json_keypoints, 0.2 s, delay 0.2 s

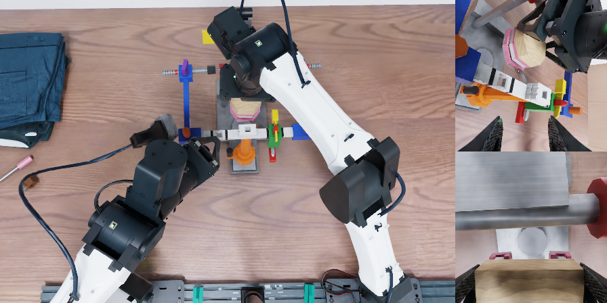R 415 13 162, 26 2 -97, -2 -100 -3, 66. L 263 87 241, 71 -45 -54, 19 -61 76, 32. Camera 22 55 891, 33 0 -94, -1 -100 0
{"right": {"points": [384.7, 10.4, 277.6, 416.3, 56.1, 162.9, 414.4, -29.6, 160.3]}, "left": {"points": [177.9, 140.9, 305.5, 268.1, 70.9, 260.3, 258.1, 102.7, 220.7]}}

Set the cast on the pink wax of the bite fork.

{"right": {"points": [374.3, 3.9, 286.4, 413.1, 45.0, 174.0, 411.7, -30.6, 171.3]}, "left": {"points": [177.9, 140.8, 305.5, 268.1, 70.5, 260.7, 258.0, 103.0, 220.3]}}
